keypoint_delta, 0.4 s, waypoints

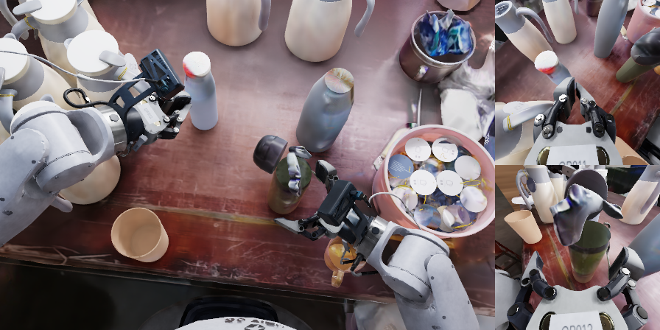R 103 728 220, -81 13 57, 58 0 82, 126. L -87 652 347, 68 49 54, 57 12 -82, 0. Camera 874, 3 94 34, 100 -3 0

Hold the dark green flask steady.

R490510522500499513512499504 L539507485502499499502499499
